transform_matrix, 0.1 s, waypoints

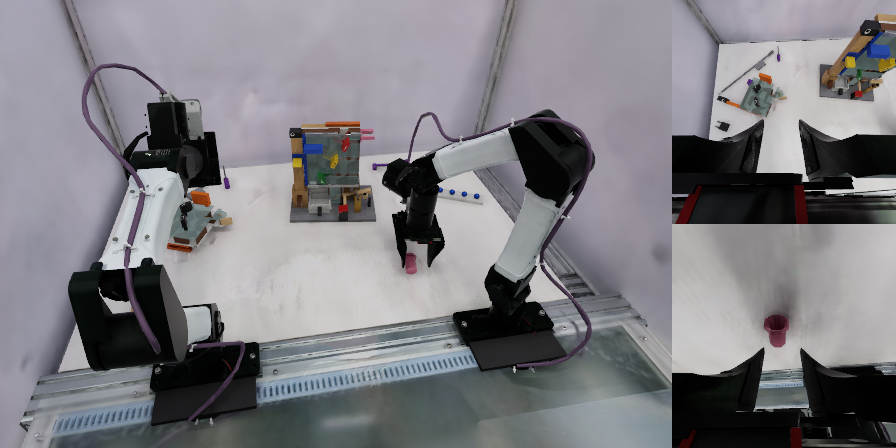R 184 -172 45, 9 -1 -100, -15 -99 0, 56. L 288 290 269, 90 -5 -44, -5 -100 0, 54. Camera -472 137 727, 76 -14 -63, -17 -98 0
right matrix: 0.985 -0.149 0.089 0.184 -0.148 -0.989 -0.014 -0.172 0.090 0.000 -0.996 0.045; gripper: 0.056
left matrix: 0.436 -0.053 0.898 0.288 -0.020 -0.999 -0.049 0.290 0.900 0.003 -0.436 0.269; gripper: 0.054

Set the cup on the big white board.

right matrix: 0.983 -0.152 0.104 0.191 -0.152 -0.988 -0.007 -0.167 0.104 -0.009 -0.995 0.030
left matrix: 0.443 -0.049 0.895 0.288 -0.024 -0.999 -0.042 0.290 0.896 -0.002 -0.443 0.269
